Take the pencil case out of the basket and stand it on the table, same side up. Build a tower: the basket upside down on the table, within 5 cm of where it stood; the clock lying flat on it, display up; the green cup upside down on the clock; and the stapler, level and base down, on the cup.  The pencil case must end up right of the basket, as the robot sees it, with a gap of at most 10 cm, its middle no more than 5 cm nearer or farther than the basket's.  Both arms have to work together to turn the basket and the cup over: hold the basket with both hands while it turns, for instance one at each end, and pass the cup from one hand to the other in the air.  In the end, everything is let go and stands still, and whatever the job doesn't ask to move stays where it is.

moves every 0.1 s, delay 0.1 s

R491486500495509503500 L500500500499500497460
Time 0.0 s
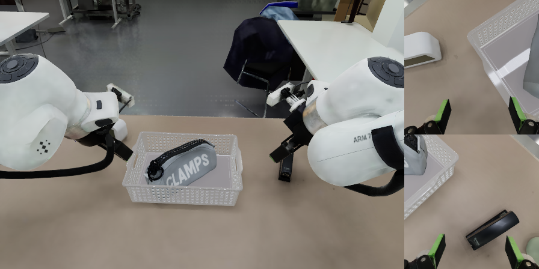C538 R556621386481586547577483562083e603508265 L446624385518588545585509448083e400509266

R483473499490518506500 L500500500499499494460
R467467499486525508500 L500501500497499488460
R460475498484530509500 L500501500496498482460
R449493500484531507500 L500500499493498476468
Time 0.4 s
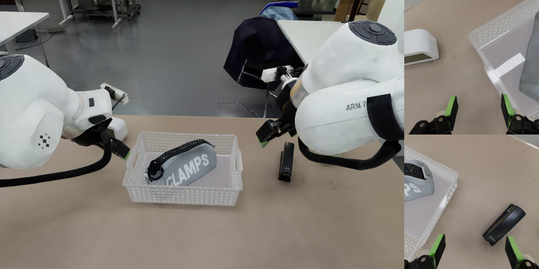C538 R544610384485592537595503531083e600509265 L446625385531586541587492451055e392510269

R444503501484531506500 L501499499492498473477
R441509501485532504500 L502499500489499470485
R443507501486533503500 L501500501488499470494
R443505501487534501500 L500499502487500471500
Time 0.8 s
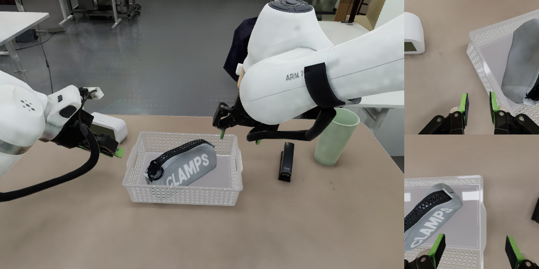C538 R522613384490597522598513487083e593510278 L446625384558575532580457458032e378513275

R442506500487534500500 L500499502487500473500
R442507501488533498500 L500500502485502475500
R444506501488532498500 L500500502485503476500
R459503502492524497500 L498500503483504477500
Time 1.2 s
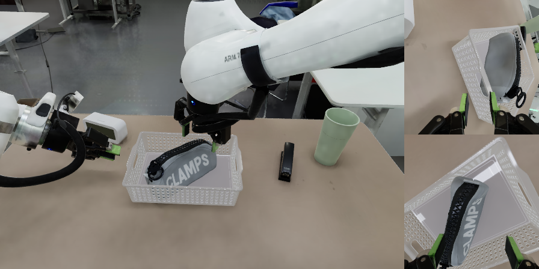C538 R498616383497600506578506438083e585518298 L446624383584552517554421472032e367518283

R473501502495515497500 L498501503482504477500
R490499501498507499500 L498501502483505480500
R497499500 L497502502485505482500
R502499501 L498500501490505489500
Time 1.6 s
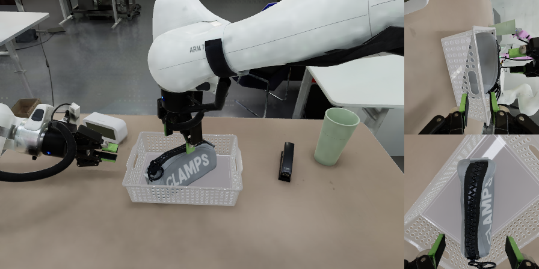C538 R488617383500600500564500424083e577525307 L446624383597524502524403493032e357528296

L499500502494504494500
L500499501497501498500
hold
hold
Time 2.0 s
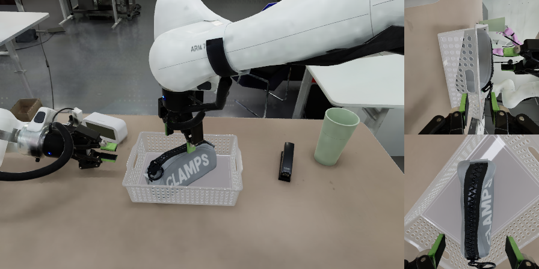C538 R488617383500600499564500424083e578525307 L446624383599516497516401500032e351535301

hold
hold
R500505500 L505501501
R500509500 L510502500
R500519501501499500500 L520503499
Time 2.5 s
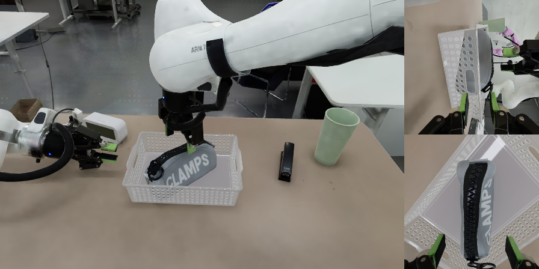C538 R489618383500600499565500424083e578525308 L447624383599515497515401500032e351536302

R500525502 L525504499
R500529502500499499500 L522503500
R500527502500499499500 L515503500
R499519502 L506501500500500500468
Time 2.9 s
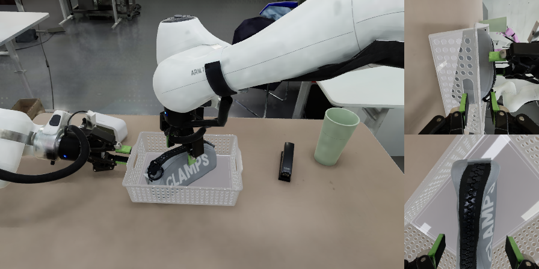C538 R489628383500600499566499425083e577526309 L456626383599516497516401500032e351537304

R500514501 L502500500500500500468
R500506501501499500460 L500500500500500500470
R500502501501499500460 L500500500500500500479
R500500500500500500460 L501500500500500500487
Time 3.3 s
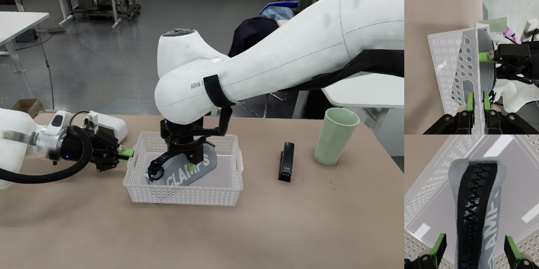C538 R489633383500600500567500425072e576528311 L457626383599515497515401500005e351538305

R500500500500500500460 L500500500500500500495
R500500500500500500460 L500500500500500500495
R500500500500500500460 L500500500500500500495
R500500500500500500460
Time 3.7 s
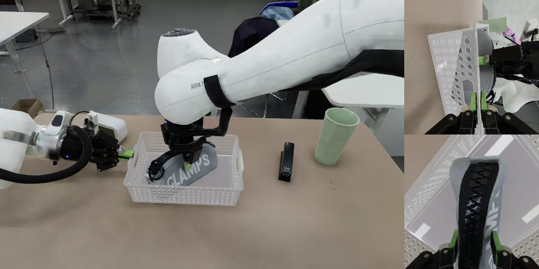C538 R489633383500600500567500425041e576528311 L457626383599515497515401500005e351538305

R500501500500500500463
R499502500500500500469
R499502500500500500469
R499502500500500500469
